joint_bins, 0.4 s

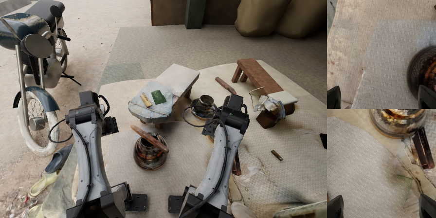R joints -24 68 83 -80 0 0, 223 -249 271, 38 -17 -91, -41 -91 0, 78. L joints 23 68 83 -80 -2 -1, 220 247 266, 37 20 -91, 40 -91 -3, 79. Camera -120 -28 802, 67 3 -74, 5 -100 1

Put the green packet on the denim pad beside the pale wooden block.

done
